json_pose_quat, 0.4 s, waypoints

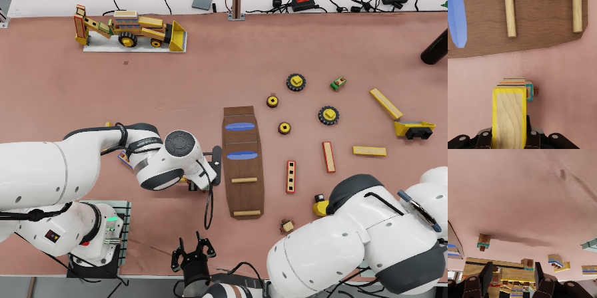R -52 165 119, 75 27 -60, -35 94 -2, 56. L 159 150 114, -1 0 -100, -100 1 1, 32. Camera -49 27 1057, 31 3 -95, 0 -100 -3
{"right": {"position": [-0.052, 0.165, 0.119], "rotation": [0.439, -0.162, 0.881, 0.071], "gripper": 0.056}, "left": {"position": [0.159, 0.150, 0.114], "rotation": [0.003, 0.702, -0.712, -0.003], "gripper": 0.032}}

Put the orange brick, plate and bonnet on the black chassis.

{"right": {"gripper": 0.055}, "left": {"position": [0.145, 0.140, 0.103], "rotation": [-0.004, 0.712, -0.702, -0.003], "gripper": 0.000}}
